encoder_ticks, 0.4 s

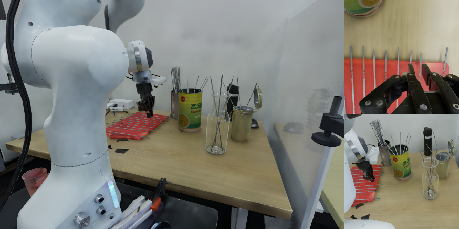R joints 4 17 16 -131 -23 145 -62, 501 158 105, 5 -16 -99, -99 -15 -3, 20. Camera -218 -335 386, 85 43 -31, 45 -89 0
2089,2246,2229,555,1785,3703,1348,20

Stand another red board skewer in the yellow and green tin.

2036,2329,2268,580,1881,3771,1284,20
